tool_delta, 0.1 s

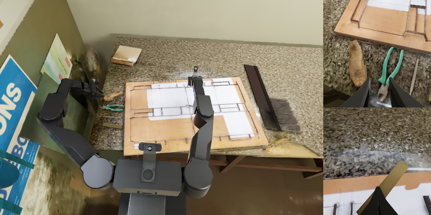R 270 1027 966, 4 62 79, 100 -5 -1, 0. L -374 950 743, 67 70 23, 32 1 -95, 27. Camera 1088, 2 83 56, 100 -2 0

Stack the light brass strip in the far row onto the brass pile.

R495498500498497503522 L500500500500500500501
